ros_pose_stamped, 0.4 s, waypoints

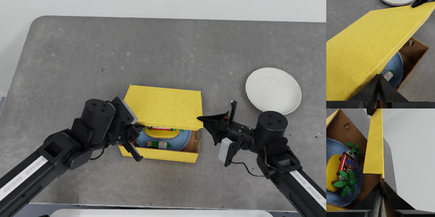R 295 -109 189, 49 83 -25, 52 -5 85, 2. L 269 54 188, 43 -60 -67, -81 -58 0, 0. Camera -1 -2 848, 45 0 -89, 0 -100 0
right_pose: {position: {x: 0.2946, y: -0.1088, z: 0.1887}, orientation: {x: 0.389, y: 0.688, z: 0.612, w: 0.012}}
right_gripper: {position: 0.0025}
left_pose: {position: {x: 0.2694, y: 0.0541, z: 0.1878}, orientation: {x: 0.813, y: -0.416, z: 0.361, w: 0.187}}
left_gripper: {position: 0.0000}

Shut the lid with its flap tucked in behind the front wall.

right_pose: {position: {x: 0.2946, y: -0.1088, z: 0.1886}, orientation: {x: 0.388, y: 0.689, z: 0.612, w: 0.012}}
right_gripper: {position: 0.0000}
left_pose: {position: {x: 0.2760, y: 0.0537, z: 0.1883}, orientation: {x: 0.814, y: -0.416, z: 0.359, w: 0.186}}
